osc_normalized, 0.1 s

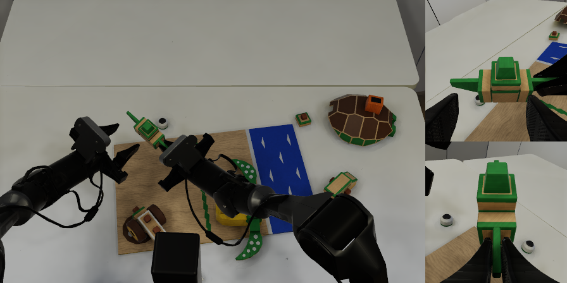R 386 102 165, 67 68 -30, 75 -63 22, 5. L 370 185 212, 78 -53 -33, -61 -76 -23, 54. Camera -239 -34 1082, 58 3 -82, 6 -100 0

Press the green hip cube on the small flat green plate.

[-0.007, 0.018, -0.011, 0.001, 0.016, -0.003, 1.00, 0.002, -0.002, 0.002, 0.000, 0.000, 0.000, -0.11]
